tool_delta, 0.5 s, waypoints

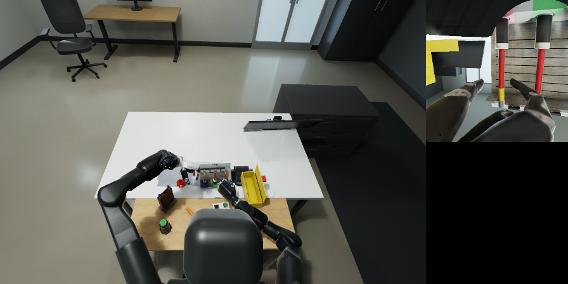R 104 1030 609, 16 18 97, -99 0 17, 37, tips 5 93 178, 6 149 193, -8 97 125, -27 96 127, -46 98 126. L -74 854 502, 23 81 -54, 74 21 64, 37, tips 37 93 158, 40 153 167, 38 104 106, 57 107 99, 74 111 95. Camera 1144, 2 75 66, 100 -3 0

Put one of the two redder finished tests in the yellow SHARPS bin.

R494506498498499500497t500500500i500500500 L500500500500500500498t500500500i500500500
